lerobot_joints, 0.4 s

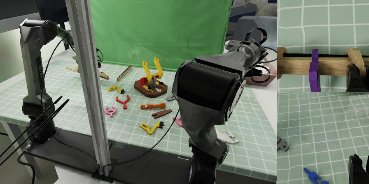R joints -27 56 -43 27 38 -36, 279 -369 227, 75 -8 -66, -10 -100 0, 15. L joints 4 104 -68 3 30 0, 440 331 77, 48 6 -88, 0 -100 -7, 8. Camera -390 -207 531, 81 25 -54, 29 -96 0
{"right_j1.pos": -26.9, "right_j2.pos": 55.6, "right_j3.pos": -43.2, "right_j4.pos": 27.2, "right_j5.pos": 37.9, "right_j6.pos": -36.0, "right_grip.pos": 15, "left_j1.pos": 3.7, "left_j2.pos": 103.9, "left_j3.pos": -68.5, "left_j4.pos": 3.0, "left_j5.pos": 30.1, "left_j6.pos": -0.5, "left_grip.pos": 8}

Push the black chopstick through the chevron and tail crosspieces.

{"right_j1.pos": -26.9, "right_j2.pos": 55.6, "right_j3.pos": -43.2, "right_j4.pos": 27.2, "right_j5.pos": 37.9, "right_j6.pos": -36.0, "right_grip.pos": 15, "left_j1.pos": 4.2, "left_j2.pos": 105.3, "left_j3.pos": -66.6, "left_j4.pos": 5.1, "left_j5.pos": 27.5, "left_j6.pos": -1.0, "left_grip.pos": 0}
